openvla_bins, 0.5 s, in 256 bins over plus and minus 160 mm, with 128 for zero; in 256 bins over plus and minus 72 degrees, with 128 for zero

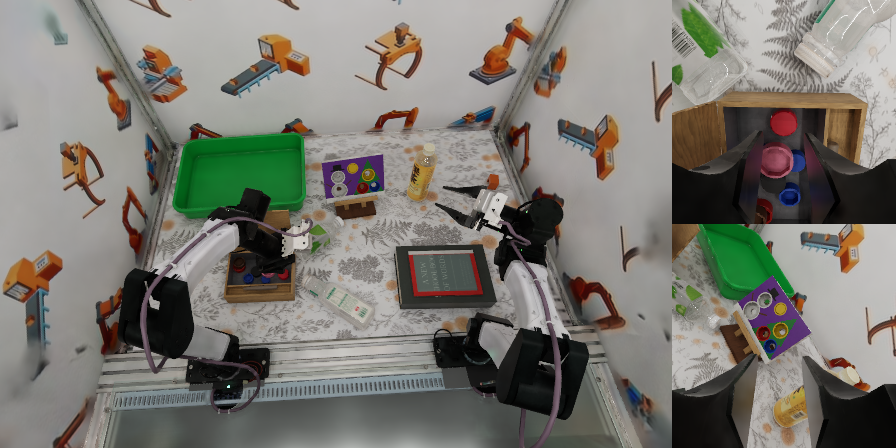R 242 -60 819, -89 -39 22, 38 -92 -11, 36. L -139 104 961, 55 40 73, 6 86 -51, 34. Camera 950, -2 -52 -85

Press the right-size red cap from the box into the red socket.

128 128 128 128 128 128 97 128 128 128 129 127 128 93
